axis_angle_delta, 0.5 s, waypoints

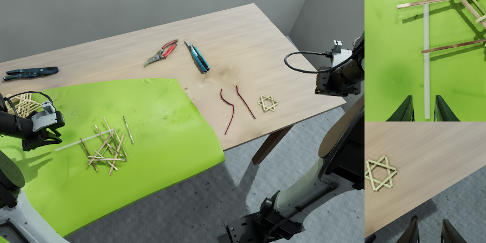R 296 -506 163, 30 -13 -95, -41 -91 -1, 22. L 404 304 65, 5 -45 -89, -99 -15 2, 21. Camera 0 8 717, 48 -13 -87, -26 -96 0

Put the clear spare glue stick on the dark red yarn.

right position: 0.0 0.0 0.0; rotation: 0.28 0.92 0.29 0.2; gripper: 2.2
left position: -0.4 -0.1 -3.1; rotation: -0.99 -0.13 -0.01 5.4; gripper: 2.2
